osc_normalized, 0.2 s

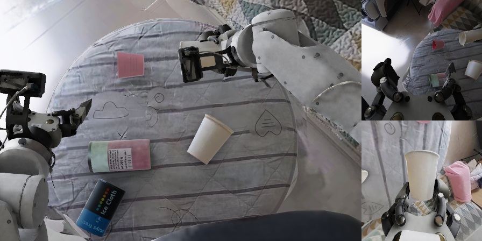R 568 -81 86, 31 38 -87, 93 8 36, 61. L 454 236 224, 79 -14 -59, -18 -98 -2, 121. Camera 192 28 1028, 24 -2 -97, -10 -99 0

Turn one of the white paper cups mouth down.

[0.009, 0.041, 0.049, -0.169, -0.087, 0.131, 0.33, 0.000, 0.000, 0.000, 0.000, 0.000, 0.000, -1.00]
